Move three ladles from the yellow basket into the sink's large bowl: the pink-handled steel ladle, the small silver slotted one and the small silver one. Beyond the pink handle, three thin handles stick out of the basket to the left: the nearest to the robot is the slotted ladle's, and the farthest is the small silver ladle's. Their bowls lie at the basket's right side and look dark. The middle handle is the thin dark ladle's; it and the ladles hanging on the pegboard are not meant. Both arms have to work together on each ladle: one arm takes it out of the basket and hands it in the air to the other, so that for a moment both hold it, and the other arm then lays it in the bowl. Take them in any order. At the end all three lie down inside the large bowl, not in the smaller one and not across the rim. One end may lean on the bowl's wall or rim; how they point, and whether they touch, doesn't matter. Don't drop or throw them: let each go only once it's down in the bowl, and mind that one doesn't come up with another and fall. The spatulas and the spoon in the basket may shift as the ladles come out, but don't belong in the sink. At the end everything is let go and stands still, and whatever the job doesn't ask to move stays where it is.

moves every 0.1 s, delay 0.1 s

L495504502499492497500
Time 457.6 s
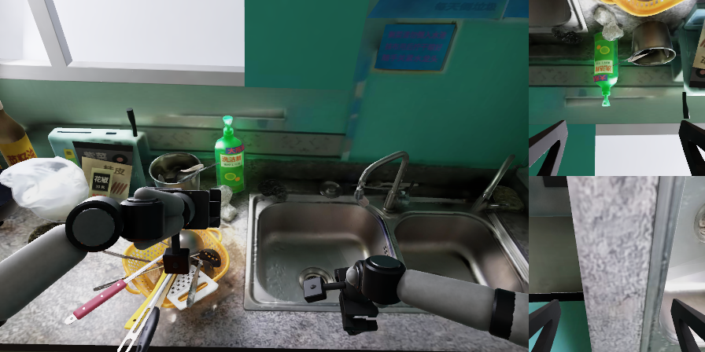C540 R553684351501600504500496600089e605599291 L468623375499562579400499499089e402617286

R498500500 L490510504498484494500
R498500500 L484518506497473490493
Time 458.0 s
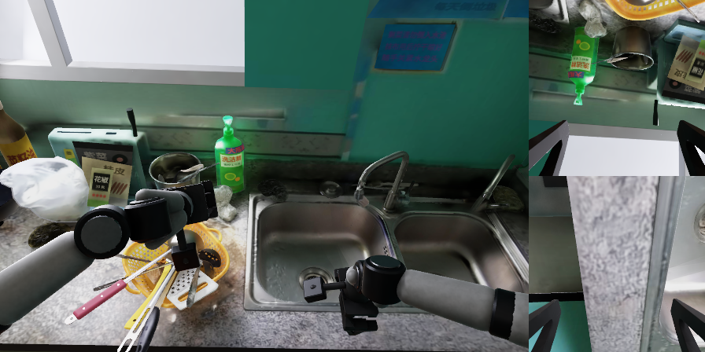C540 R553684351501600504500496600089e605599291 L463626378485563576405511472084e402618286

L481526506494465487500
L481528507494465487493e506483520
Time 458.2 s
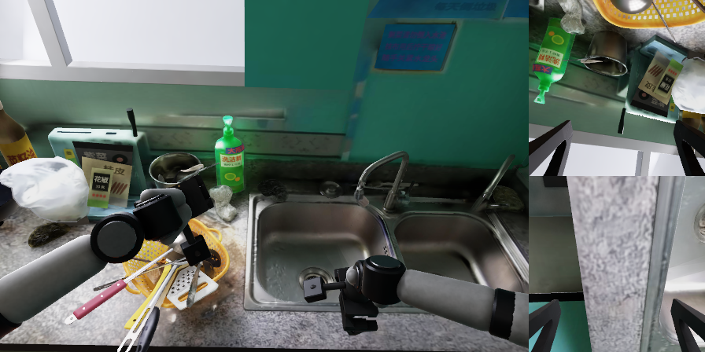C540 R553684351501600504500496600089e605599291 L459629379473567569416519449080e403618288

L480528507494464487495e508478523
L481521503496464488492
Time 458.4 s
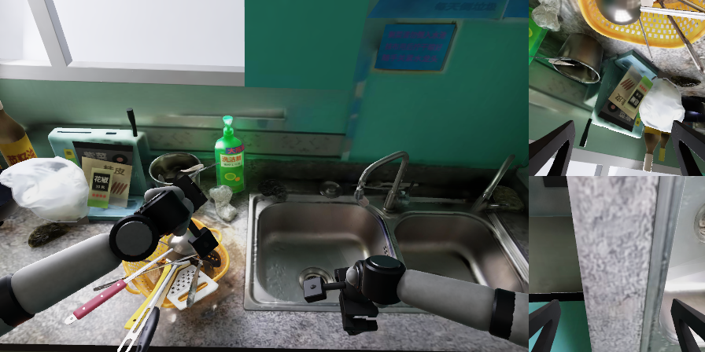C540 R553684351501600504500496600089e605599291 L453638381463576553440524423074e404614293

L481517501497464489495
L477524493495464488492
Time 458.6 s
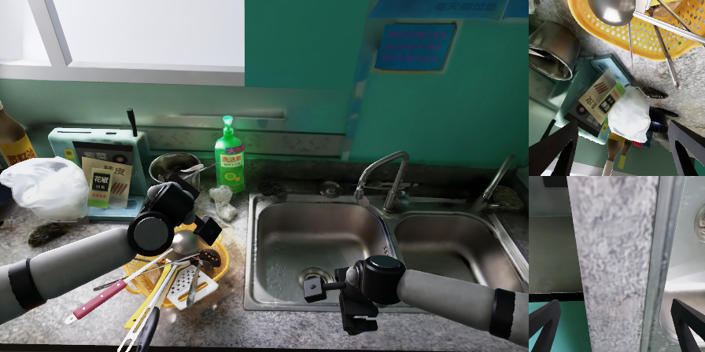C540 R553684351501600504500496600089e605599291 L448641382458581542465528411069e406608297

L478521486496465488495
L474520479497464488491
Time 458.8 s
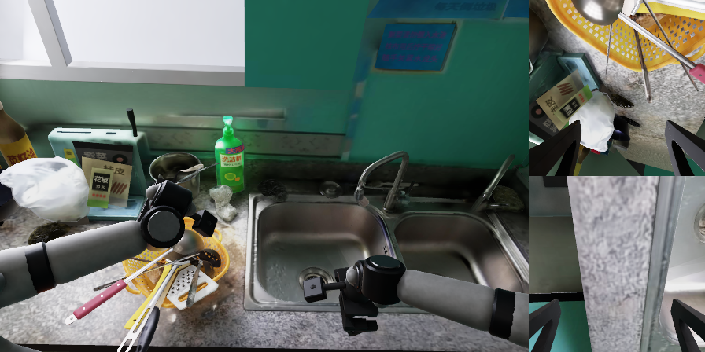C540 R553684351501600504500496600089e605599291 L444645380457585530490528405064e408602299

L470527472495463487494
L469529464495464486491
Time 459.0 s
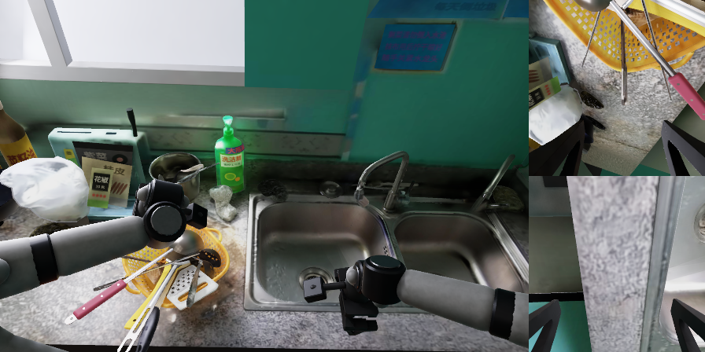C540 R553684351501600504500496600089e605599291 L437651375460590516518525405057e409599300

L467529459495464486495
L467528457496464486492
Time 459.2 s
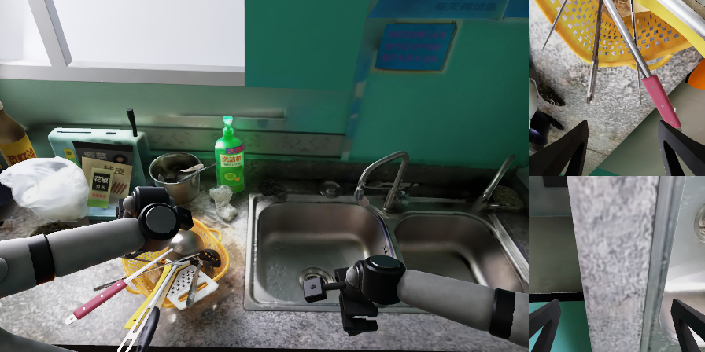C540 R553684351501600504500496600089e605599291 L430657367466594504543519412052e407599298

L469526458496465486495
L478518468498474489495
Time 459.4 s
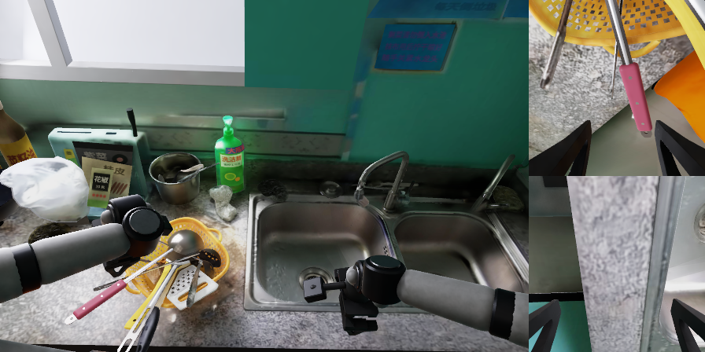C540 R553684351501600504500496600089e605599291 L425664359476597492563509423047e405598295

L480510477500478493500e499483486
L488502487501486496500
